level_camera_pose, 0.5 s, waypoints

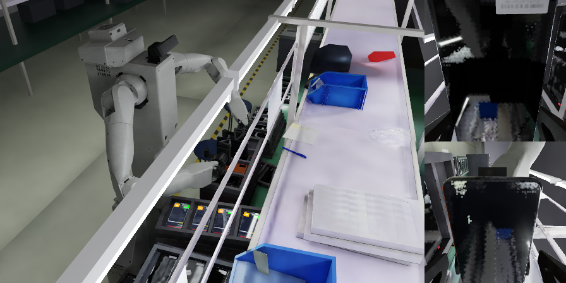R 84 1126 1593, 35 1 94, 1 -100 1, 86. L 125 1127 1612, -35 1 -94, -1 100 1, 78. Camera 1603, 0 56 83, 100 0 0
R521781648535501594501400501086 L531782653465501406499600501078

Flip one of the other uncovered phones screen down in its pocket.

R522782653535500594501400500087 L531782653465501406499600501064
